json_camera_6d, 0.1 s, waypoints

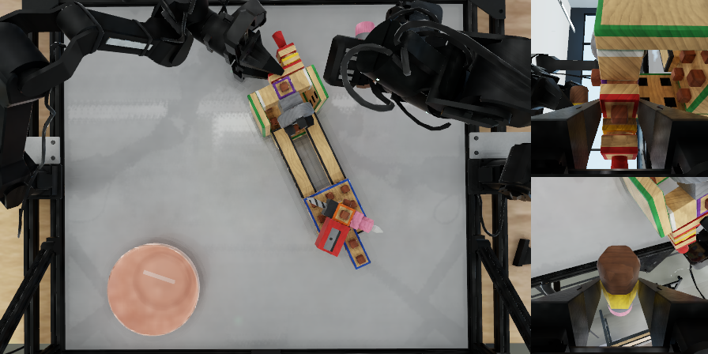R 157 -183 533, -24 -49 84, -96 -4 -29, 34. L 20 -184 605, 84 55 0, -1 1 100, 31. Camera 716, -1 -1 -100
{"right": {"position": [0.157, -0.183, 0.533], "rotation": [-0.173, 0.872, 0.458, -0.956, -0.036, -0.292], "gripper": 0.034}, "left": {"position": [0.020, -0.184, 0.605], "rotation": [-0.546, 0.837, -0.015, -0.009, 0.012, 1.000], "gripper": 0.031}}

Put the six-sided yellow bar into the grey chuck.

{"right": {"position": [0.132, -0.053, 0.557], "rotation": [0.123, 0.895, 0.428, -0.808, 0.341, -0.481], "gripper": 0.000}, "left": {"position": [0.019, -0.184, 0.605], "rotation": [-0.550, 0.835, -0.016, -0.010, 0.013, 1.000], "gripper": 0.000}}
